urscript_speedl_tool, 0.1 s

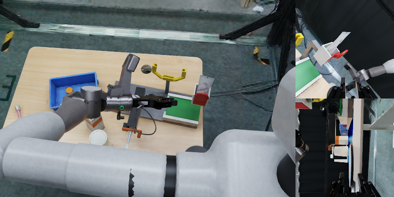R 234 1112 342, -91 -1 42, -1 100 0, 29. L 77 859 475, 94 29 16, 32 -67 -67, 21. Camera 1115, 0 87 49, 100 0 0

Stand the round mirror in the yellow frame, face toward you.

speedl(in_tool([0.001, 0.000, 0.027, 0.00, 0.00, 0.00]), a=5) # right
rq_move(152) # right
speedl(in_tool([0.000, 0.000, 0.000, 0.00, 0.00, 0.00]), a=5) # left
rq_move(177) # left
